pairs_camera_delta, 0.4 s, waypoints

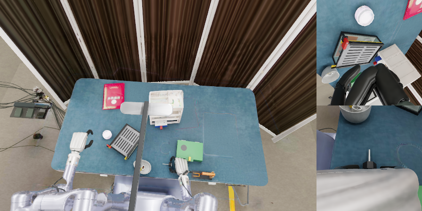R 80 380 1269, -71 18 68, 10 -93 35, 41, tips -15 94 118, -32 124 143, -31 74 86, -43 74 67, -58 71 57. L -388 187 1157, 61 0 80, 3 -100 -2, 31, tips 20 95 118, 44 118 142, 34 77 77, 47 83 63, 62 81 51. Camera 1320, 1 -45 -89

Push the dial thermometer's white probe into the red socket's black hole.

R: position x=-2 y=-1 z=+0 rotation rx=+0.0 ry=+0.1 rz=-0.1 grip=-41 thumb thumb_x=+2 thumb_y=+3 thumb_z=-6 index index_x=+1 index_y=-8 index_z=-2 | L: grip=+5 thumb thumb_x=+0 thumb_y=+0 thumb_z=+0 index index_x=+0 index_y=+0 index_z=+0
